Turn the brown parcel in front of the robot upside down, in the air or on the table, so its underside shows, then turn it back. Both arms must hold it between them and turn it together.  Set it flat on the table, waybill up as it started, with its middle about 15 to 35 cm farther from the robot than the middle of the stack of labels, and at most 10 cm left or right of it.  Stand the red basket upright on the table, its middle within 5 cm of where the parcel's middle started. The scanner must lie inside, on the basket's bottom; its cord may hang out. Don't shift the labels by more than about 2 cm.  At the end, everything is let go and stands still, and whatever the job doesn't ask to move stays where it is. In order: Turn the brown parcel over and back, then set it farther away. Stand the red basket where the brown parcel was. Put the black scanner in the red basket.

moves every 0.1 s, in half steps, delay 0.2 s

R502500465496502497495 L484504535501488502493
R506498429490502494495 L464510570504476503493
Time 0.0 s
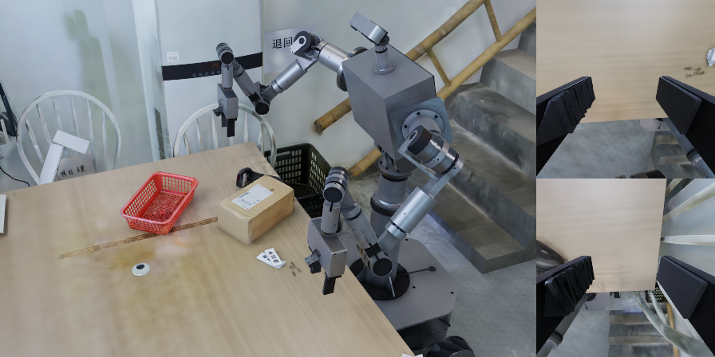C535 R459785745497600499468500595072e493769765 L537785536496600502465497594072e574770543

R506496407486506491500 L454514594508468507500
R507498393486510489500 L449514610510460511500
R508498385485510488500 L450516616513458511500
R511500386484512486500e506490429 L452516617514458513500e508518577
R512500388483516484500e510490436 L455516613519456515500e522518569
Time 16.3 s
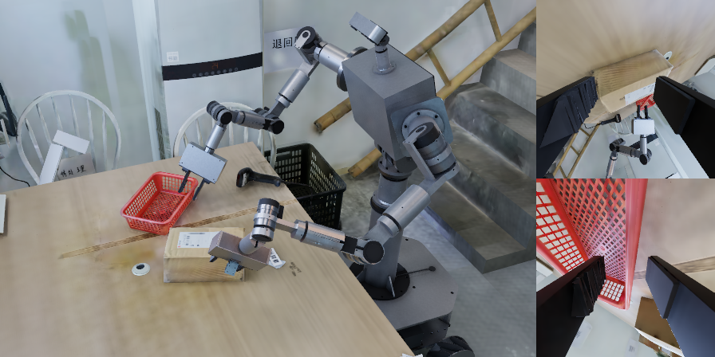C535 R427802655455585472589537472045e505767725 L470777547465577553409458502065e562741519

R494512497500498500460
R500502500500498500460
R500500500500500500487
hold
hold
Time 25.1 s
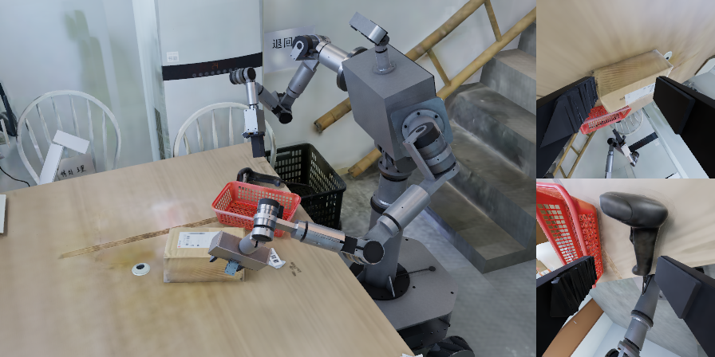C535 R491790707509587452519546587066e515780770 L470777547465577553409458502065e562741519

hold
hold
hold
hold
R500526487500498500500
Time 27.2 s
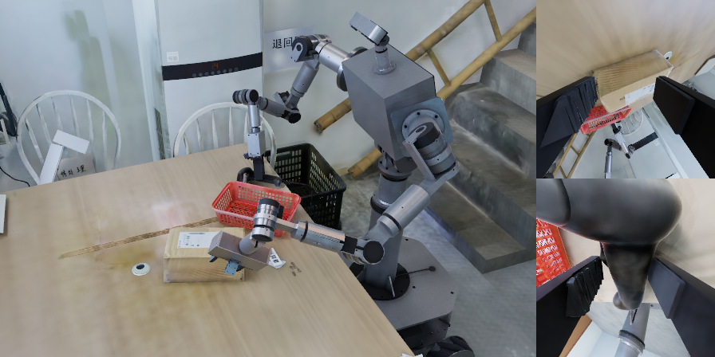C535 R492810700509591459515540591051e524782774 L470777547465577553409458502065e562741519

hold
hold
hold
R499472498
R497444499
R491414473499506498490
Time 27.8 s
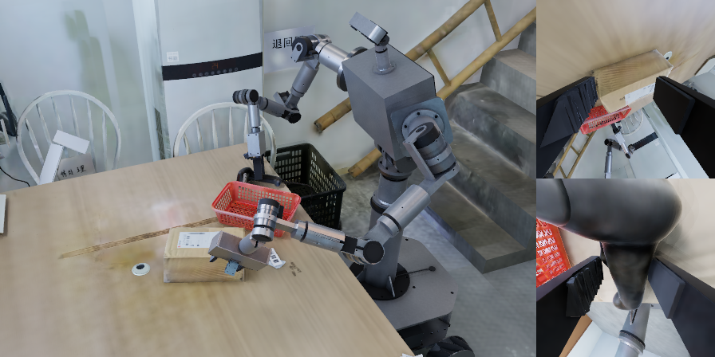C535 R493809701511591460515539591051e521781770 L470777547465577553409458502065e562741519

R489396452501510493490
R482408417497518486490
R481432393498526479490
R484458382498526479490
R486478377499524480490
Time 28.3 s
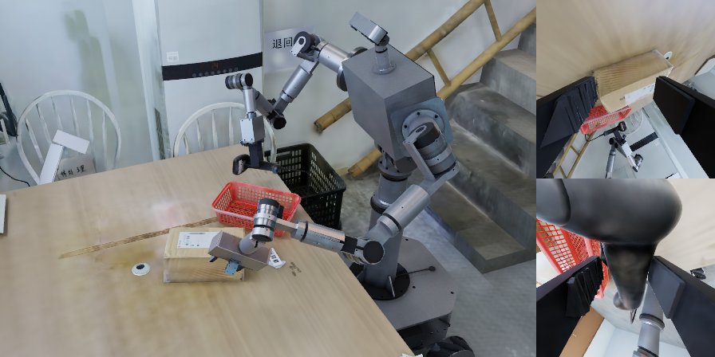C535 R489787685514590458534536587051e508776749 L470777547465577553409458502065e562741519

R489500379502520481490
R487508379500516487490
R490512402500508491490
R493514425
R499508462
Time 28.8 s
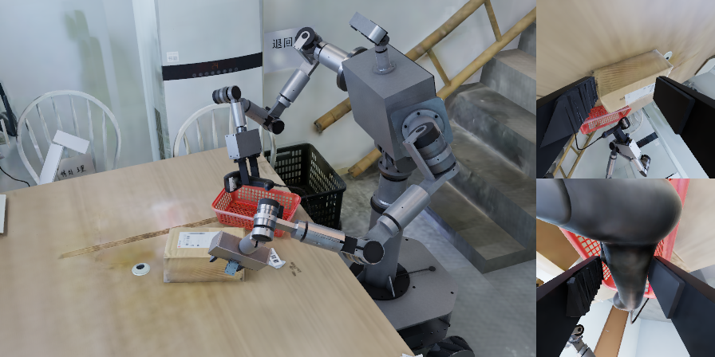C535 R485787653520587455553529579050e505769728 L470777547465577553409458502065e562741519

R501500493e508498489
Re508500494
hold
hold
hold
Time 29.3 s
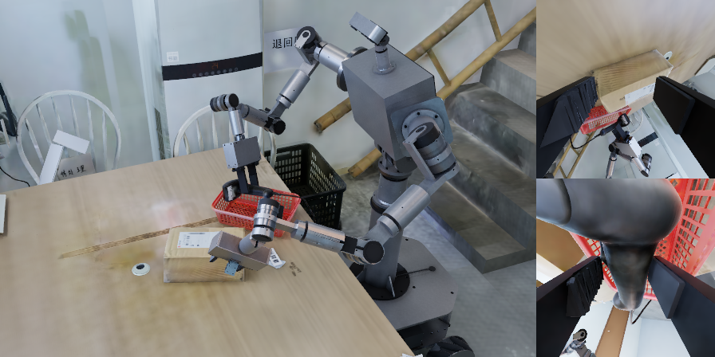C535 R484788649520587456553528580050e506767723 L470777547465577553409458502065e562741519

hold
R502526499
R504552500500502500490
R506562503
R504560503
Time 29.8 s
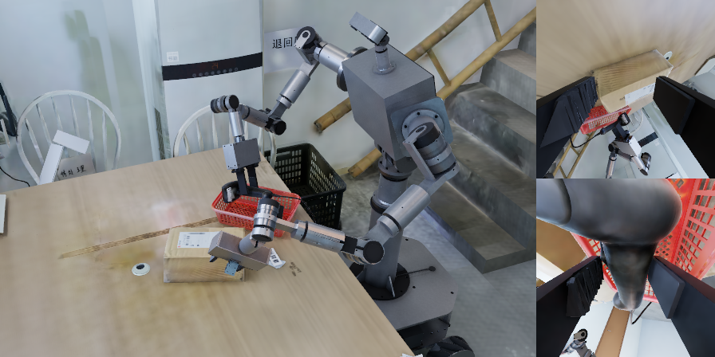C535 R484792648519587454554530579050e508768725 L470777547465577553409458502065e562741519

R503546501
R504534503
R501522502
R501516502
R500508500
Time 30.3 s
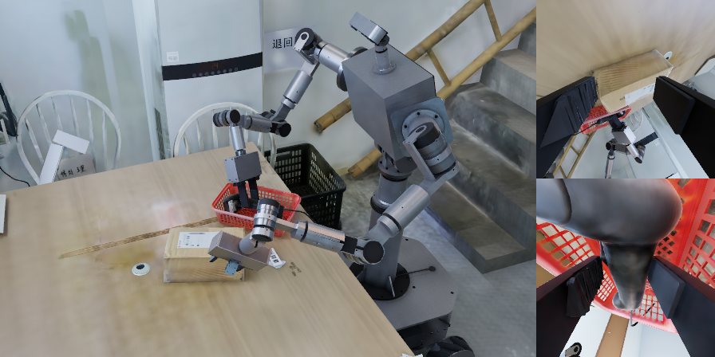C535 R484804648519587454554529579050e512772728 L470777547465577553409458502065e562741519

hold
hold
hold
hold
hold
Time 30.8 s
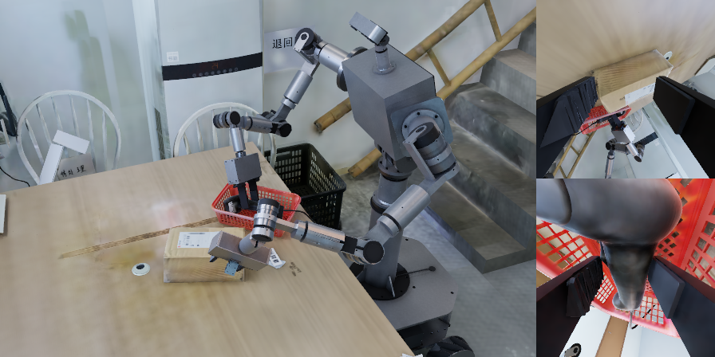C535 R484805648519587454554529579050e512773729 L470777547465577553409458502065e562741519

R500500500500500500514
R500500500500500500513
hold
hold
hold
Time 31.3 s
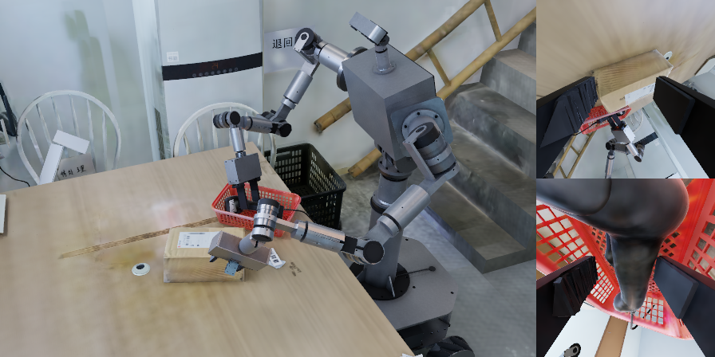C535 R484805648519587454554529579063e512772729 L470777547465577553409458502065e562741519

hold
R497478508
R493454517
R487424527
R485404537499502503500
R486408555497510520500
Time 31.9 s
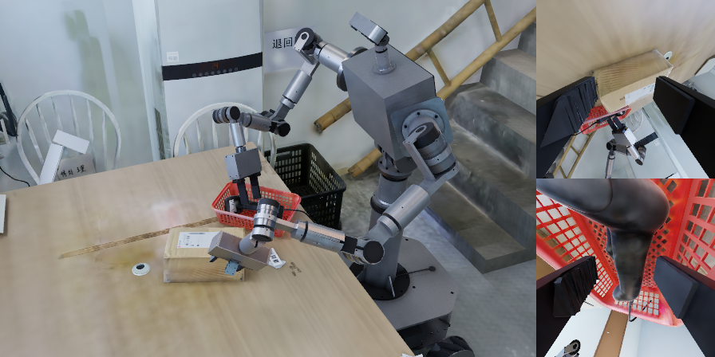C535 R484796653520587456553528580063e510772729 L470777547465577553409458502065e562741519

R489420571493518535500
R499458568496514527500
R505488563498508514500
R505500536498504505500
R502502508
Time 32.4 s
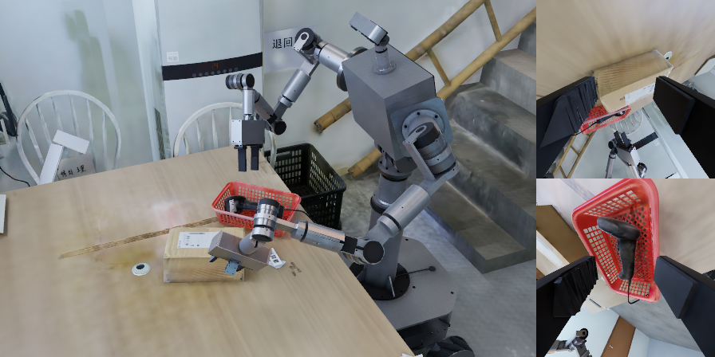C535 R483779669498588452554542573063e507772733 L470777547465577553409458502065e562741519

hold
hold
hold
hold
hold
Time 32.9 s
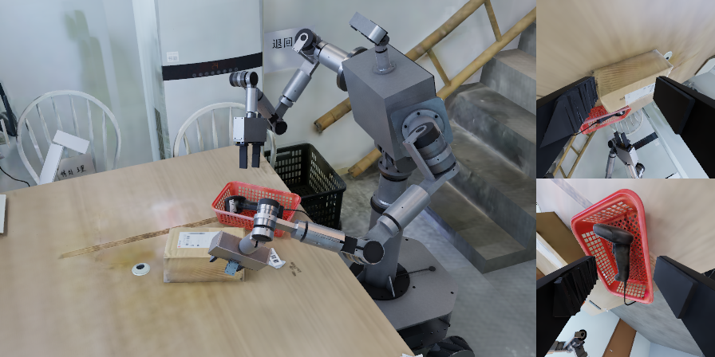C535 R483779670497587452554542573063e508774735 L470777547465577553409458502065e562741519

hold
hold
hold
hold
hold
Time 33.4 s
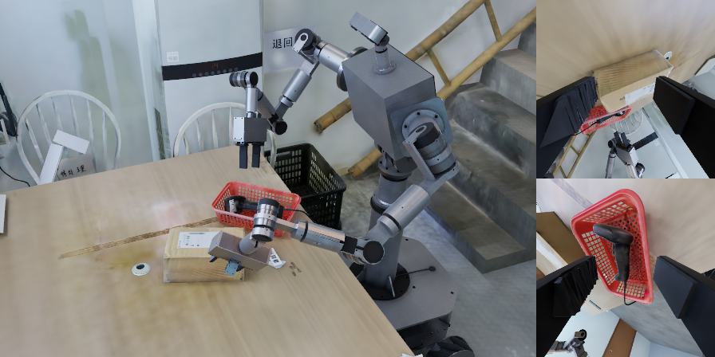C535 R483779670497587452554542573063e508774735 L470777547465577553409458502065e562741519

hold
hold
hold
hold
hold
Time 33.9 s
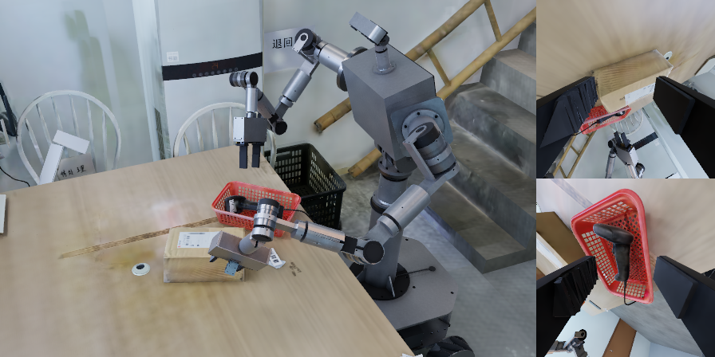C535 R483779670497587452554542573063e508774735 L470777547465577553409458502065e562741519

done
